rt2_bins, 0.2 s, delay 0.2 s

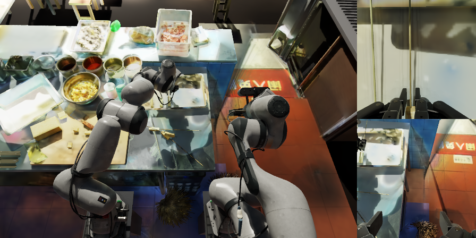R 350 -356 397, 48 0 -88, 4 -100 3, 89. L 732 -1 32, 17 1 -99, 6 -100 0, 17. Camera -184 -33 1255, 50 -2 -86, 0 -100 3

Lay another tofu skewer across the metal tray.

0 129 133 124 128 128 133 114 125 131 149 128 127 126 207
